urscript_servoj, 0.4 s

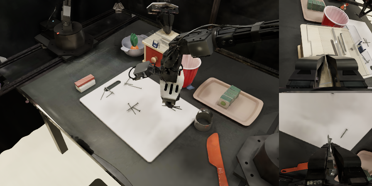R joints 7 3 26 2 60 -21, -50 -132 83, -1 2 -100, 88 48 0, 4. L joints 55 17 14 120 -70 -90, 243 97 124, -42 -70 -58, -90 25 35, 0. Camera -473 -381 619, 52 47 -71, 67 -75 0
servoj([0.1167, 0.0569, 0.4482, 0.0339, 1.0431, -0.3719]) # right
rq_move(238) # right
servoj([0.9679, 0.3020, 0.2498, 2.1001, -1.2178, -1.5711]) # left
rq_move(255) # left

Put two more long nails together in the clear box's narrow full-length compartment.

servoj([0.1092, 0.0554, 0.4364, 0.0337, 1.0479, -0.3669]) # right
rq_move(255) # right
servoj([0.9626, 0.3096, 0.2613, 2.1113, -1.2152, -1.5655]) # left
